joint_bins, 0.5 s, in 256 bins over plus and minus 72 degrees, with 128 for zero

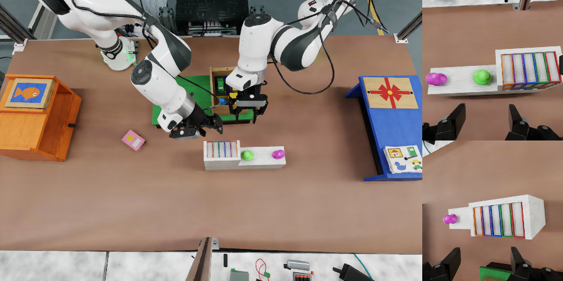R joints 26 27 17 -87 15 137 36, 573 26 311, 13 49 -86, -4 -87 -50, 69. L joints 22 7 -64 -117 32 134 -60, 520 151 302, 43 0 -90, -3 -100 -2, 60. Camera 853 32 1049, -32 -1 -95, 0 100 -1

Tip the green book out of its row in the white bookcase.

127 132 130 124 128 135 125 197 102 138 139 126 190 120 68 170
